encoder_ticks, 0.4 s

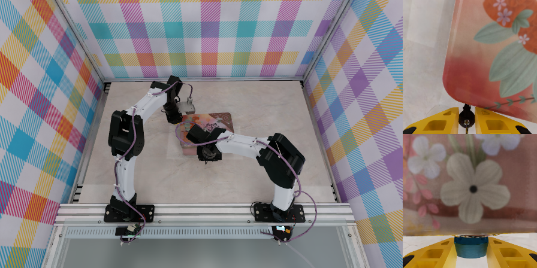R joints 55 105 71 -45 8 53, 236 -17 61, 22 7 -97, 1 -100 -7, 24. L joints -21 124 105 -62 4 52, 420 127 85, 11 -13 -99, -96 -29 -7, 13. Camera -167 -3 959, 50 1 -87, 0 -100 -1
2676,3245,2859,1540,2138,2653,24,1809,3462,3243,1342,2099,2638,13

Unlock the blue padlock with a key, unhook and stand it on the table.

2682,3258,2869,1507,2184,2671,13,1807,3494,3251,1331,2137,2653,0
